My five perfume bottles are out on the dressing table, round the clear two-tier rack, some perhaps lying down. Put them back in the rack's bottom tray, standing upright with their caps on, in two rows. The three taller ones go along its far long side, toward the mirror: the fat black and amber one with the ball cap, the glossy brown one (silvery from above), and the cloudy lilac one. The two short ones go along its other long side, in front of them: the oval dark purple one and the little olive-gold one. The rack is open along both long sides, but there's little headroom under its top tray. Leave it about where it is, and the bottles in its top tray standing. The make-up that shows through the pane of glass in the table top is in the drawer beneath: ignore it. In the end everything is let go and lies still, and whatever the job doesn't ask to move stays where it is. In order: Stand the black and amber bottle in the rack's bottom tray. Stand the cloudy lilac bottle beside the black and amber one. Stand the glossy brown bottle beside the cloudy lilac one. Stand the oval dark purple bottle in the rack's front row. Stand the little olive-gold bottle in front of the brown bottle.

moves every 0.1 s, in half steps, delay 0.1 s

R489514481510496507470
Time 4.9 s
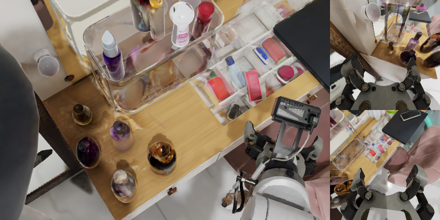C569 R555683310524556579595504468115e508677190 L429707320558524578581497441121e361645214

R478528462521494512470
R476546446524492519481
R472548444525490521500
R480550441523492525500
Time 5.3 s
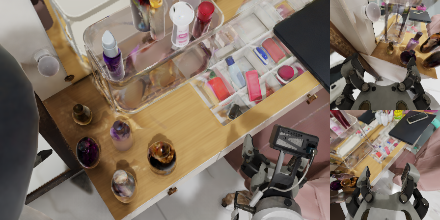C569 R550688303513543589595520476091e502674180 L429707320558524578581497441121e361645214

R478548445522490527500
R484544447520490528500
R485538450520490528500
R489532454519490529500
